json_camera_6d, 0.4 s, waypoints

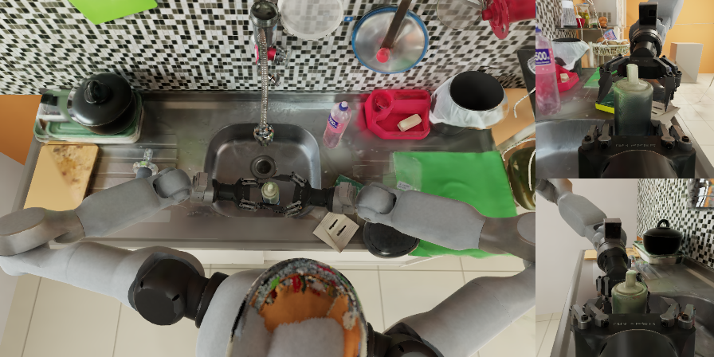R 1 38 951, -94 -10 32, 21 -92 34, 83. L 22 54 989, 97 10 24, -1 93 -36, 49. Camera 1139, 0 -35 -94
{"right": {"position": [0.001, 0.038, 0.951], "rotation": [-0.258, -0.390, -0.884, 0.212, -0.915, 0.342], "gripper": 0.083}, "left": {"position": [0.022, 0.054, 0.989], "rotation": [0.260, -0.341, -0.904, -0.011, 0.935, -0.355], "gripper": 0.049}}

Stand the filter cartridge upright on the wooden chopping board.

{"right": {"position": [0.073, 0.033, 0.936], "rotation": [-0.242, -0.413, -0.878, 0.304, -0.892, 0.335], "gripper": 0.084}, "left": {"position": [-0.058, 0.042, 0.963], "rotation": [0.256, -0.358, -0.898, 0.062, 0.933, -0.354], "gripper": 0.026}}
